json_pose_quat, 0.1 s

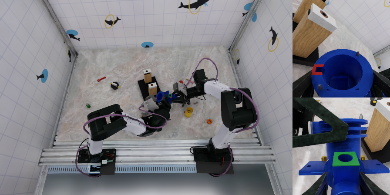R 292 -110 100, -1 87 -49, 100 0 -1, 36. L 283 -43 116, 97 -17 -19, 1 -71 70, 64. Camera -174 2 945, 49 4 -87, 0 -100 -4
{"right": {"position": [0.292, -0.110, 0.100], "rotation": [0.359, -0.612, -0.611, -0.352], "gripper": 0.036}, "left": {"position": [0.283, -0.043, 0.116], "rotation": [0.297, 0.734, 0.236, 0.563], "gripper": 0.064}}

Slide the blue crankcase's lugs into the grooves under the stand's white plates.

{"right": {"position": [0.288, -0.120, 0.105], "rotation": [0.365, -0.613, -0.611, -0.343]}, "left": {"gripper": 0.023}}
